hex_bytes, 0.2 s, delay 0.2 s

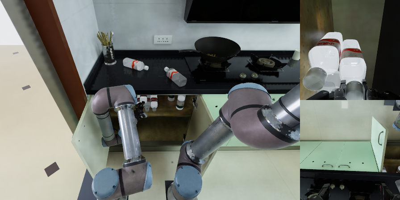R 539 186 411, 10 87 49, -99 10 3, 88. L -46 815 884, 40 -5 91, 1 -100 -5, 31. Camera 583, 1 66 75, 100 -1 0

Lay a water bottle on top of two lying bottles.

8008008008008008000007FE7DA7FC800800800724
